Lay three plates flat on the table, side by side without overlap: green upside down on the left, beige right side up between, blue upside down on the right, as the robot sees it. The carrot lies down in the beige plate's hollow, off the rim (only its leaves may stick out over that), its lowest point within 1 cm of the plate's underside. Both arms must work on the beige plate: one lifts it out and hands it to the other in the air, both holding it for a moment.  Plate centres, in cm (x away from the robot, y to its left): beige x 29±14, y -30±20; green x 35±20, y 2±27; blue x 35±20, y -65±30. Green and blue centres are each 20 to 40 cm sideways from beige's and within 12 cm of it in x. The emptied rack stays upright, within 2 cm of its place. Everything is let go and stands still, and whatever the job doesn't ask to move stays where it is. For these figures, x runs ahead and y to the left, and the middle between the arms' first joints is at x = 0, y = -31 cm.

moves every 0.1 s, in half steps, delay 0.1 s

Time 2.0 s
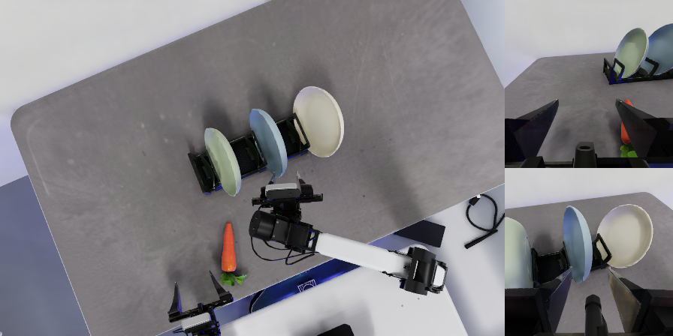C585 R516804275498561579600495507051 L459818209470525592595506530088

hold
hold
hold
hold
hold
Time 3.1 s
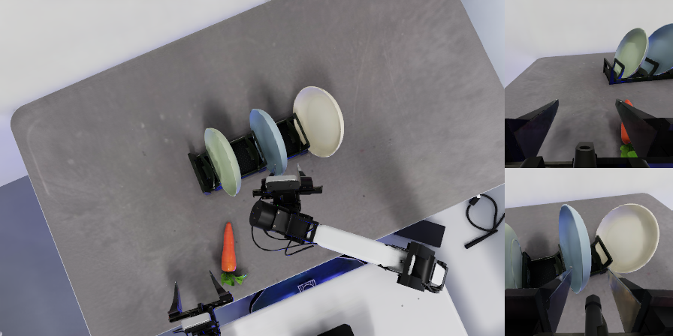C585 R517810284499560580600495505048 L459818209470525592595506530088

R492532541498494501495
R491524530
R491512512498496501460
R495508503498496501460
R496504500498498501472
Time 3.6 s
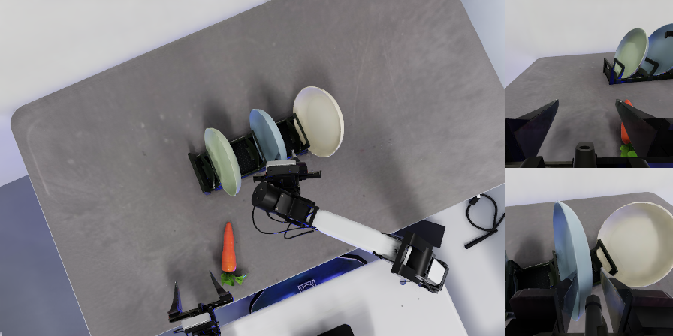C585 R516815290497560580600495507009 L459818209470525592595506530088

R500502500499498498492
R502502499499498498493
R502502499499498498493
R504490500502500499493
R504476500504500500493
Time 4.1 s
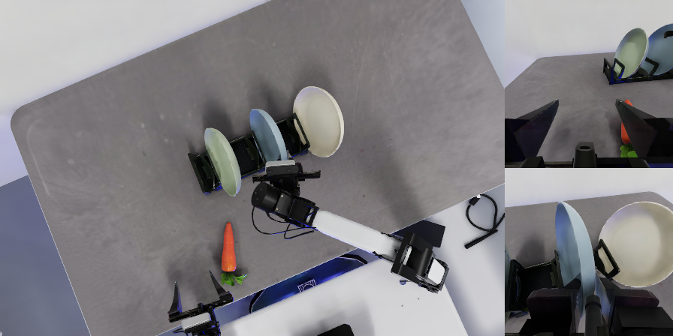C585 R515815290497560580600496507009 L459818209470525592595506530088

R510446501511502503493
R514416501517504507493
R518394504522504506493
R520388503522504504493
R538394498519496485493
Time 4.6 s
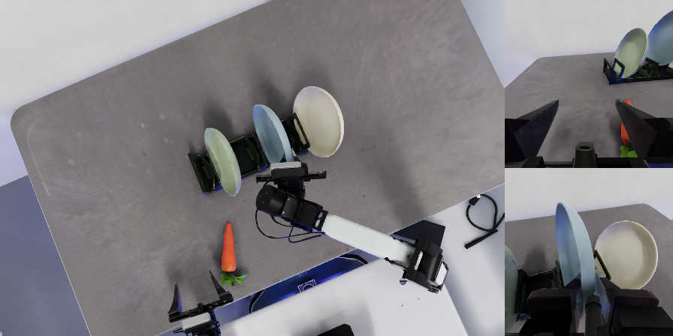C585 R519799291497552585600496506009 L459818209470525592595506530088

R555398493518490465493
R578402489514484442493
R590406486513478427493
R596408484513476418493
R597410486512476416493
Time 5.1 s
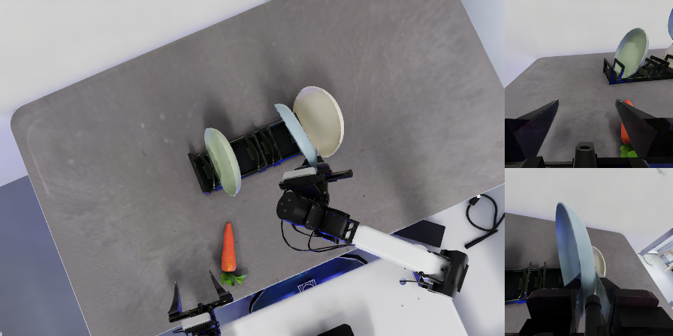C585 R536778287504544590586453519009 L459818209470525592595506530088

R597410486511476415493
R599410485511476415493
R598408483512476416493
R596408484512476416493
R587434494510478426493 L510496518495502498493
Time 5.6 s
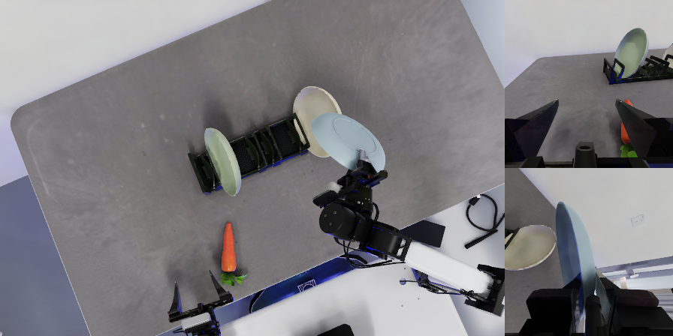C585 R560759283510532594533410527009 L459818209470525592595506530088

R581460502509480436493 L519490535492504498493
R566518521508486459493 L532470571487506498481
R553562535506490481493 L543454600482506496484
R541596546504492495493 L552448622479508495478
R536602549506494506493 L555452627478508494485
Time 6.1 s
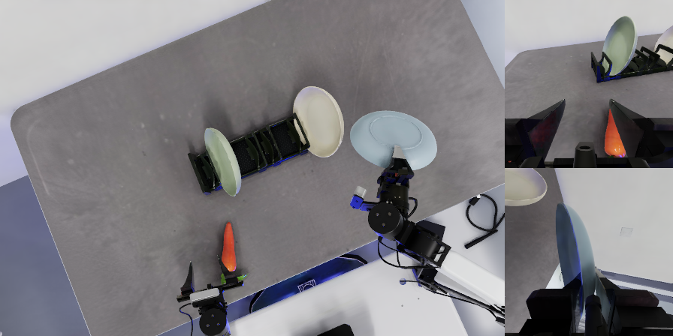C585 R578770288513527595497404528009 L469814227479543588598507520062

R537604551507496512493 L560460627473510492488
R535602552507496512493 L562464623468512492495
R533594548508494511493 L560472615467512493500
R528588548510494510493 L561480608467512493500
R518558538511494512493 L546490577474510494500
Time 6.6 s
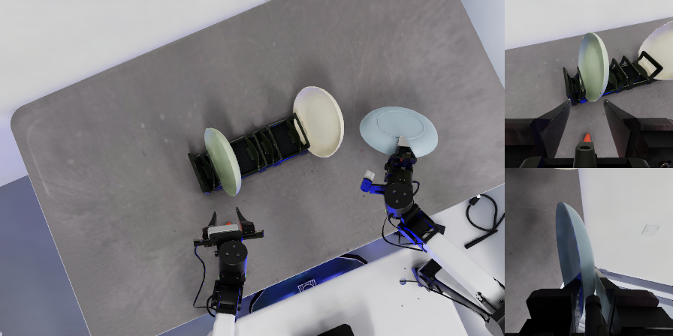C585 R590801299513530595497405530009 L484804258490562578599505509051

R509530529513494511493 L532498551479508495500
R498496517513494511493 L514504522487504498500
R493484508509496509493 L506506506493500499500
R491478505509496509493 L502506499
R493480504508498507493
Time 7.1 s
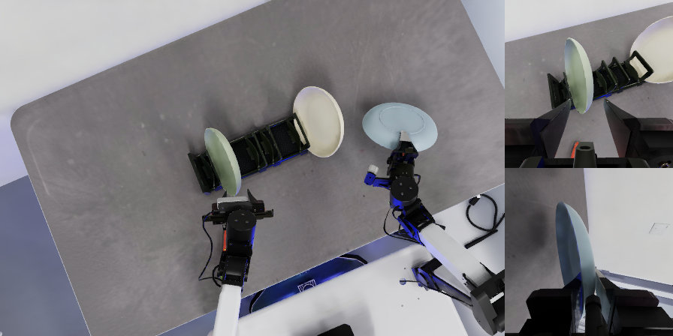C585 R592807303512528595499404528009 L488804263494569572600503505051

R493480504508498507493
R495482503507498508493 L499502503
R494486501506498506493
R496490500
R496494502
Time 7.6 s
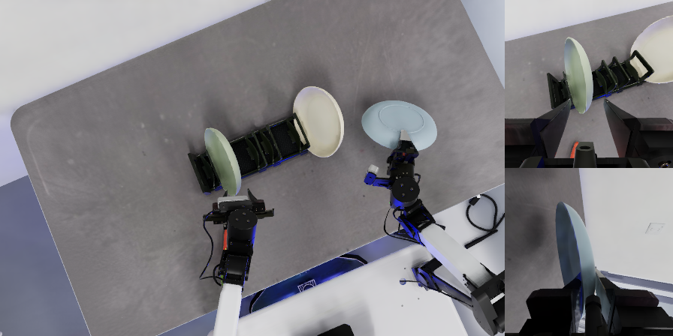C585 R592805303510525596501403526009 L488804264493569572600504506051

hold
hold
hold
hold
R500516500 L499508510
R499532498498498501493 L498514517
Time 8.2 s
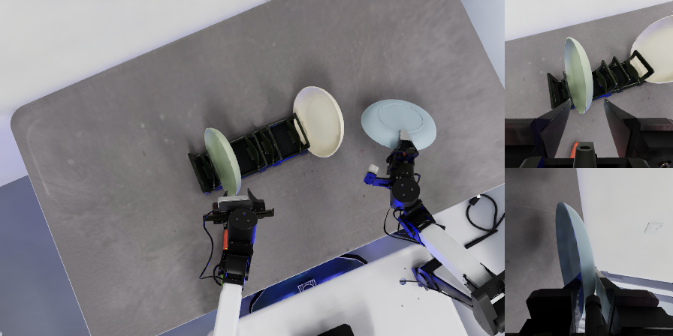C585 R591805303510525596502403525009 L488805264493570571600504506051

R498560496498498501504 L497528536502500499495
R499574498499498503500 L495534550504498498495
R499568494496498505514 L496540556504498498494
R500550491493498504500 L496540556
R500544484486500503500 L497528545504498498500
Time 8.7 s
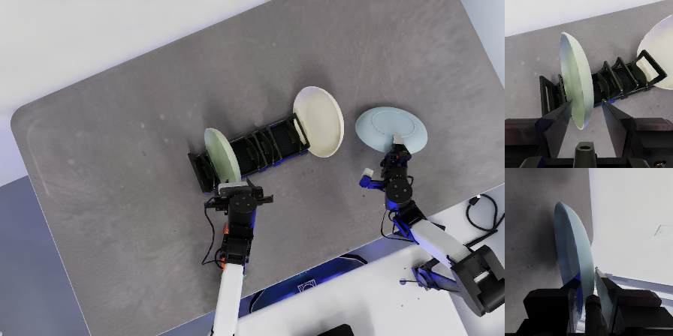C585 R590819302508528596503404528021 L487814274492570571600504508044

R502554474475500500496 L499518532
R500560470468500499504 L501506518504500498460
R502562470465500498506 L498502508504500498460
R502562474463498499518 L497498504502500499470
R503564476461498499514 L498500501501500497490
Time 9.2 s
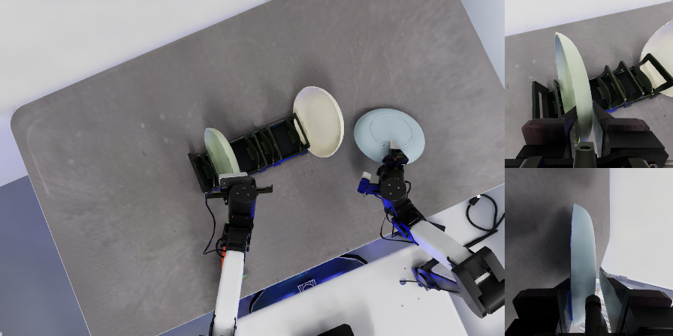C585 R590830297507547588504412547032 L487816278491569572600504509009

R502560478462500500524 L504490500502502499492
R505558479463500499518 L507478501504504500492
R505544468472500499522 L513446502511506503492
R502528458480500497514 L518416504516506505492
R500512445487500498509 L516398505522504506492
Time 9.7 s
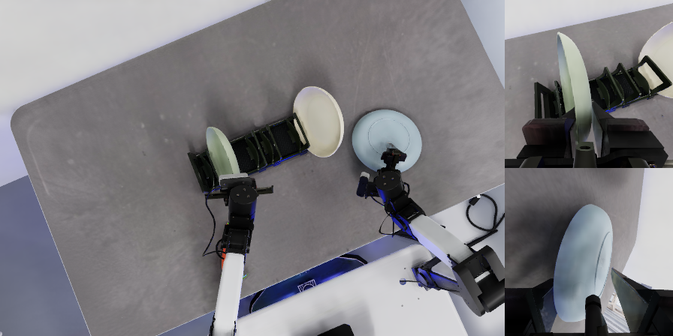C585 R589838292505564576506424564068 L489810278492566575600504507009

R503504439492500498500 L509398500521504505492
R505480447495504498500 L476414481520494487492
R505458459495506498500 L448424467522486470492
R493446479491518514496 L412436450523476446492
R485446492488528529500 L395444441524470430492
